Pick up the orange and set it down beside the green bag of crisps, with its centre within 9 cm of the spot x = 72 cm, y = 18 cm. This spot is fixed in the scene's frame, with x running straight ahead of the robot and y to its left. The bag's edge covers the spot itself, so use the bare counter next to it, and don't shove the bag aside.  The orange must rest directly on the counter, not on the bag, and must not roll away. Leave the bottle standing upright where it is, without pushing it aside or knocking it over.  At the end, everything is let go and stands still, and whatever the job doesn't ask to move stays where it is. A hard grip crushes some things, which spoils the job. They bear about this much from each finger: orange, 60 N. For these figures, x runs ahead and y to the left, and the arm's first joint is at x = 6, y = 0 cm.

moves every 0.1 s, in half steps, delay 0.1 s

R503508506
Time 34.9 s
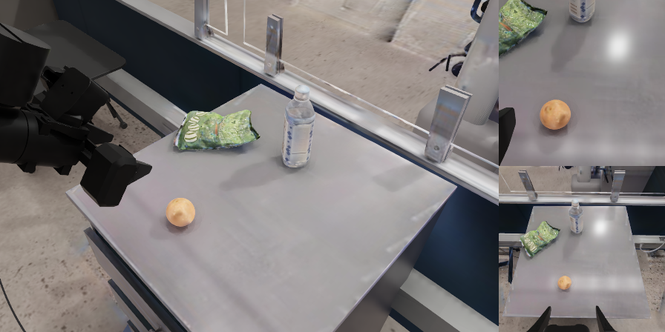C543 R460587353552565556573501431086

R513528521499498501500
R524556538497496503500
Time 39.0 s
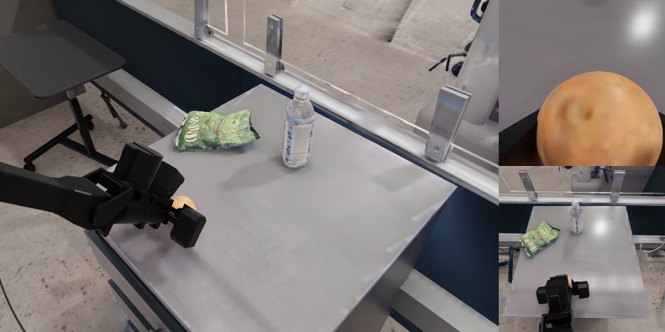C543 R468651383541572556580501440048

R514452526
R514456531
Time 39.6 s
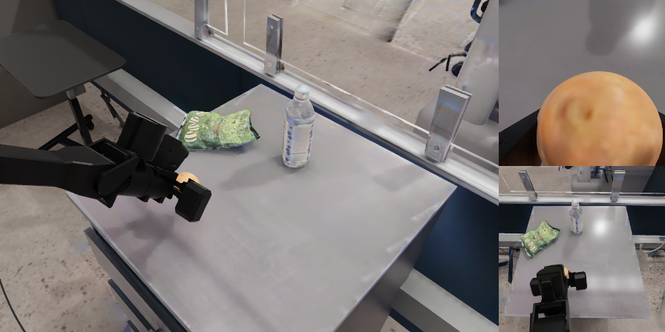C543 R470642389541572557581501441048

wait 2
R503500506
R510500521
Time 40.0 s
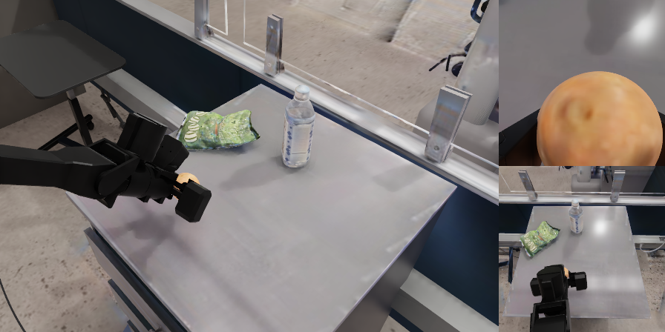C543 R470642389541572557580501441048

R522498540
R531498557500498500500
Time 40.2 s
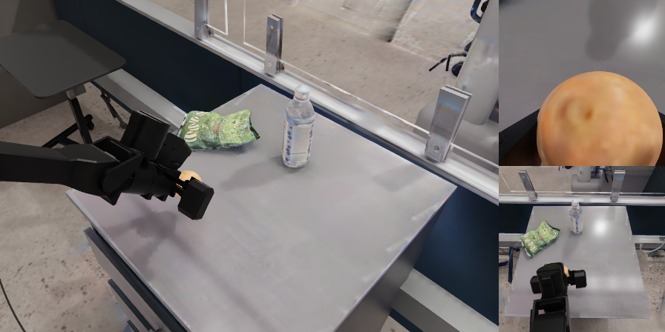C543 R472642391541572557580501441048

R536502568
R538508575500496500500
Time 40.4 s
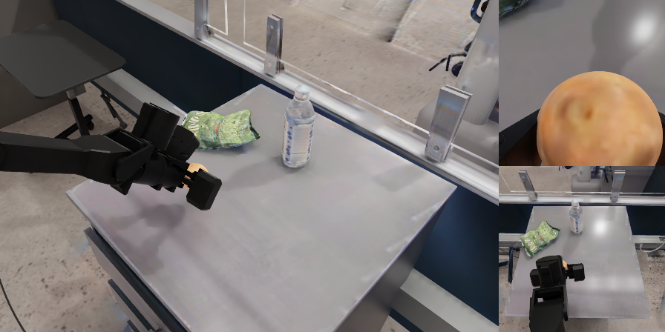C543 R475642397540572557581501441048

R538514578500494500500
R535516578
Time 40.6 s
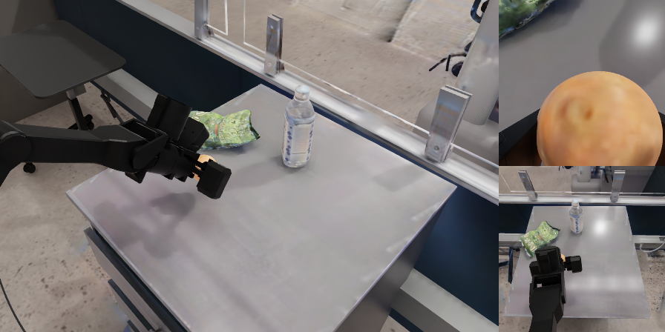C543 R479644405540572557581501442048

R532518572500496500500
R526522564
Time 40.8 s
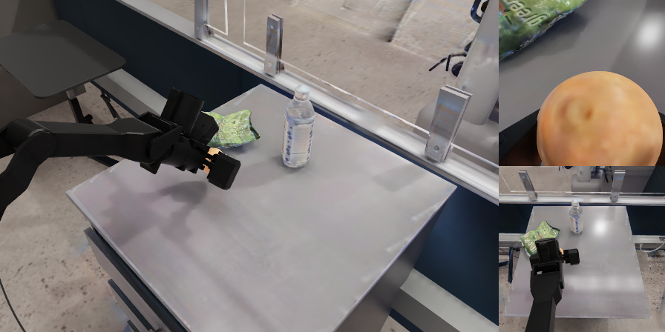C543 R483646413538572558582501443048

R521520552501496499500
R514518537
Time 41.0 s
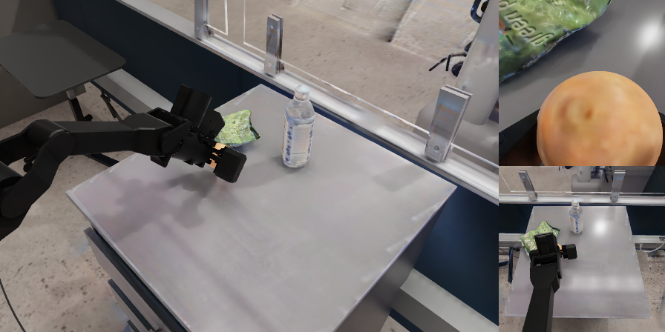C543 R485648419538572558583501444048

R508510523
R504502510
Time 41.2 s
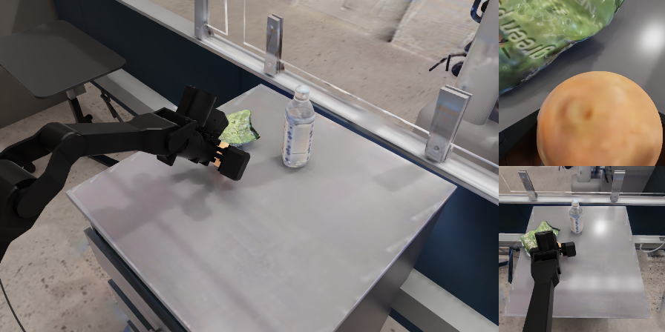C543 R486650422538572558583501445048

hold
hold
